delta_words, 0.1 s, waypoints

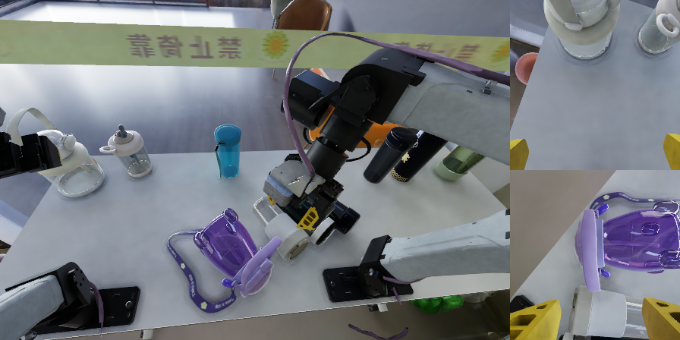R 77 327 189, -41 84 -37, -70 -3 71, 57. L -408 306 241, -21 87 44, 90 0 44, 93. Camera 542, 4 76 65, 100 -5 0

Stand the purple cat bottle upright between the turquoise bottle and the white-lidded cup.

R left 8 down 45 near 19 tipaway 0 close 1 L away 1 tipaway 0 open 1
